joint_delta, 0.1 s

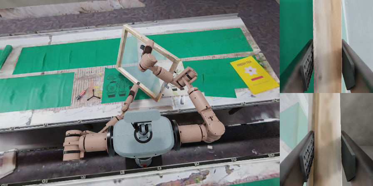R joints -5 104 41 -69 -7 101 -23, 678 -118 487, 90 -27 -33, 25 -29 92, 28. L joints -93 -105 146 -87 50 44 -127, 569 -6 98, 85 -39 -35, 25 -29 92, 28. Camera -179 14 1342, 47 -2 -88, -9 -100 -2

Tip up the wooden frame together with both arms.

R498499503496497499488472 L500500500500500500499534
